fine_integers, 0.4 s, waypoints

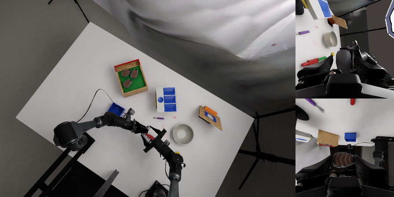R 274 -32 183, 22 87 -44, -98 21 -7, 66. L 281 -13 187, 29 -94 -19, -13 -24 96, 61. Camera 276 -30 1187, 16 10 -98, 54 -84 0
27442,-3249,18344,-13702,16151,7709,6551,28148,-1299,18740,17773,955,3574,6070

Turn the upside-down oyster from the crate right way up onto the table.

27211,-3935,18314,-14104,15973,7458,2435,27661,520,19088,17804,966,3575,6202
